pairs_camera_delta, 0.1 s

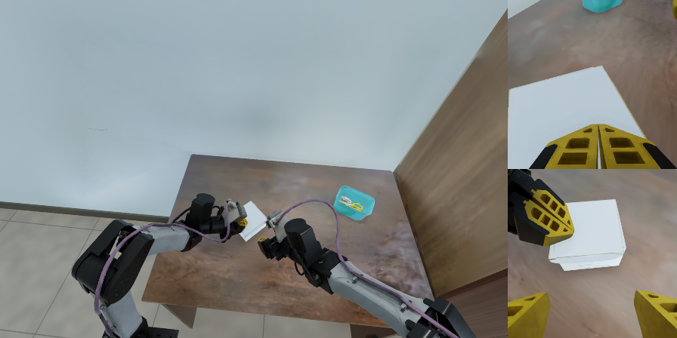R 56 207 793, -48 -12 87, 81 -44 39, 64. L -33 188 865, 84 8 54, 32 74 -60, 0. Camera 864, 3 -64 -77

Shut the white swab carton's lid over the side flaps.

R: position x=+0 y=+0 z=+0 grip=-1 | L: position x=-20 y=-7 z=-34 rotation rx=-0.7 ry=-0.8 rz=+0.7
